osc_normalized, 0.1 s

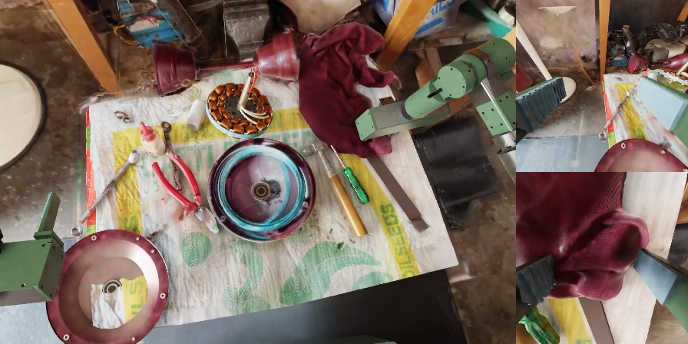R 612 -260 22, 18 3 -98, 15 -99 0, 76. L 464 395 189, 93 -1 -38, 0 -100 2, 86. Camera 287 72 743, 34 -7 -94, -11 -99 4

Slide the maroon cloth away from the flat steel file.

[0.036, 0.004, 0.002, 0.000, 0.000, 0.000, -0.76, 0.000, 0.000, 0.000, 0.000, 0.000, 0.000, -1.00]
